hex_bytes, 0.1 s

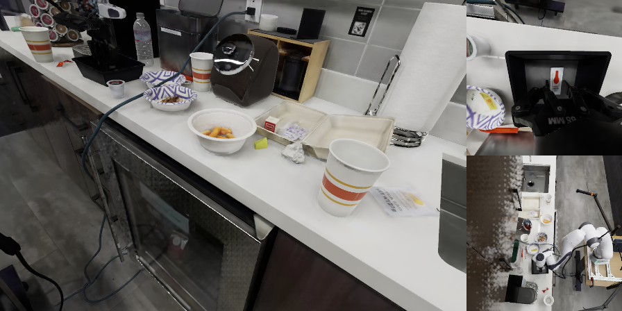R -424 281 858, 0 100 0, -84 0 55, 40. Camera 304, 6 58 82, 100 -10 0

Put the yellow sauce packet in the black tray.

7E57AD7127F77FC7D79BF
